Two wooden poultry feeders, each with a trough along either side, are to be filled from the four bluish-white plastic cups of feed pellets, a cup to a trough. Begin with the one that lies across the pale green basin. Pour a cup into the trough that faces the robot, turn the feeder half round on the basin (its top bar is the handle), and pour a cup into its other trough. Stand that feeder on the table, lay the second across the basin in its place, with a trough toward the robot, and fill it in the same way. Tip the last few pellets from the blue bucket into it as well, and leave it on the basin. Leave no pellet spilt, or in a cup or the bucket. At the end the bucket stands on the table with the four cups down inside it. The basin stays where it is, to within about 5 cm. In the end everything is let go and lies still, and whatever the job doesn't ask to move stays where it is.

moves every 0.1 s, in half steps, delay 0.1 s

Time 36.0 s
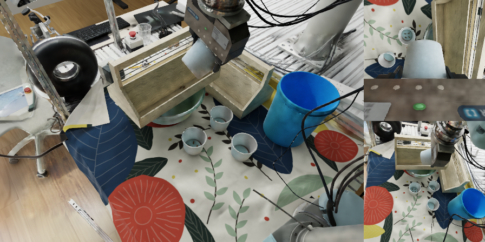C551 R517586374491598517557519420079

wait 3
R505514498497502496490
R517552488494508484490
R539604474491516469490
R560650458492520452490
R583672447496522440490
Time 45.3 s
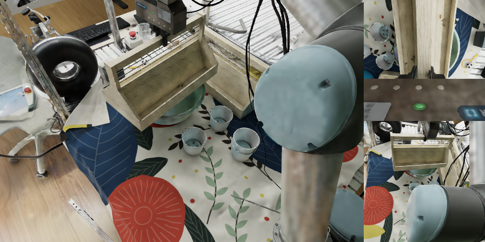C551 R486598405500600500576500435022

R458488311500418500490
R467492291502410501490
R482496283502406501490
R499504280501404503490
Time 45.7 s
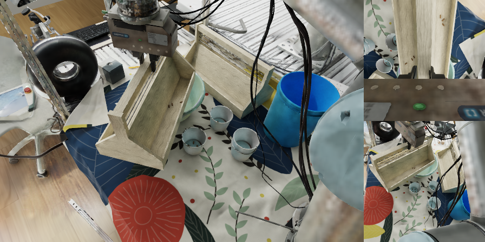C551 R479597371501600500598499481022

R515510290499406502490
R528516305499410502490
R535518330500420500490
R539518359500432500490
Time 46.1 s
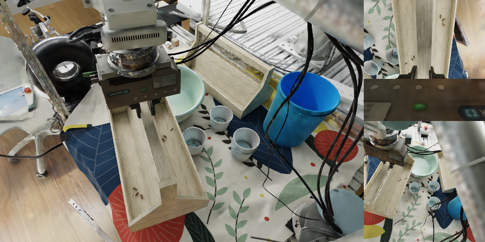C551 R482599334500600499593500537022

R534514397500448500490
R522510435502468501490
R509504471502486501490
R502500492
